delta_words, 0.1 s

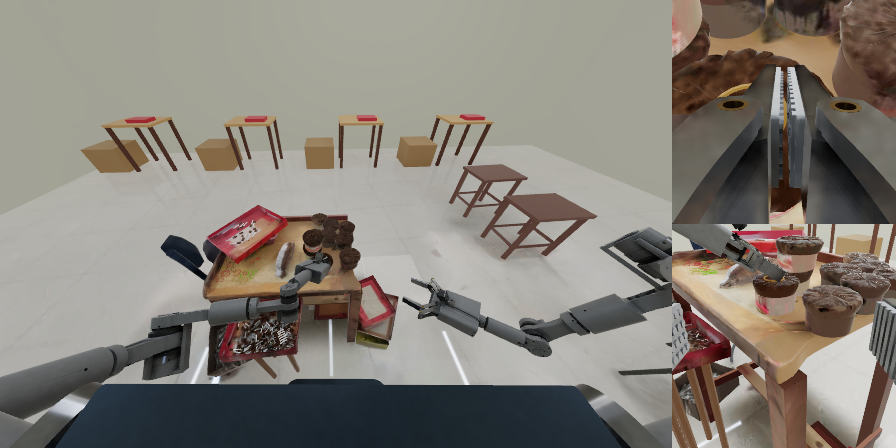R 246 586 338, -81 14 57, 57 0 82, 78. L -42 662 521, 27 58 77, 95 -1 -33, 2. Base. Camera 745, 0 66 75, 100 0 0

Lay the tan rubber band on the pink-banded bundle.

R right 0 tipaway 0 open 2 L down 3 tipaway 0 close 2 B500500500
